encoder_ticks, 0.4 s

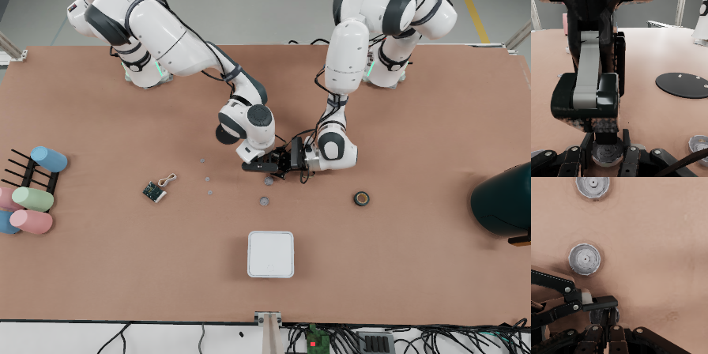R joints 37 43 14 -96 -14 138 62, 430 -2 26, 0 0 -100, -5 -100 0, 5. L joints -60 50 25 -114 -125 106 153, 429 2 13, -5 -94 -34, -100 5 0, 35. Camera 855 22 1061, -33 -1 -94, -1 100 -1
2470,2535,2210,958,1887,3617,2756,5,1360,2622,2331,753,625,3252,3785,35

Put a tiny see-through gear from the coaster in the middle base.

2467,2537,2214,963,1891,3608,2752,20,1360,2622,2331,753,625,3252,3785,0
